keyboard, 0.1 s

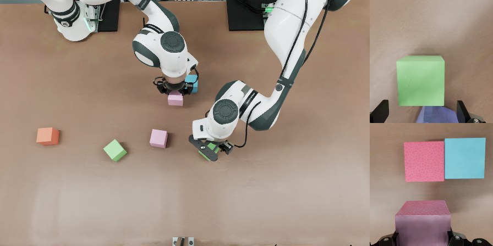R -50 934 451, -2 100 1, 100 2 -5, 55. L 105 970 255, 0 100 2, -73 -1 68, 88. Camera 1034, -1 94 33, 100 1 0

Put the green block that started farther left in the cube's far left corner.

R> f9 w3 x40 L> f5 w2
